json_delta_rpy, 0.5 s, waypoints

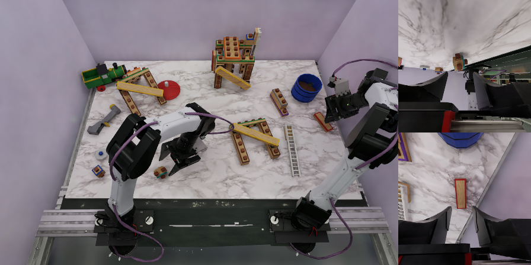R 392 -511 66, 37 14 -92, 35 -94 0, 54. L 187 159 63, -25 37 -89, -82 -57 -1, 65. Camera -107 49 848, 48 -1 -88, -1 -100 0

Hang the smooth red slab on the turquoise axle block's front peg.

{"right": {"position": {"x": 2.5, "y": 5.2, "z": -21.7}, "rotation": {"roll": 0.3, "pitch": -0.1, "yaw": 1.1}}, "left": {"position": {"x": -8.7, "y": 11.9, "z": -20.1}, "rotation": {"roll": 4.0, "pitch": -3.4, "yaw": -0.2}, "grip": 0.74}}
